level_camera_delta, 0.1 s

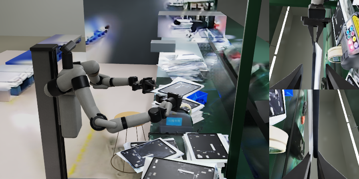R 261 639 1615, 64 0 77, 0 -100 0, 9. L 125 638 1753, 54 0 -84, -5 100 -4, 35. Base. Camera 861, 0 34 94, 100 0 0

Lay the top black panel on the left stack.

R500500500500500500491 L504496491499501498501 B500500500
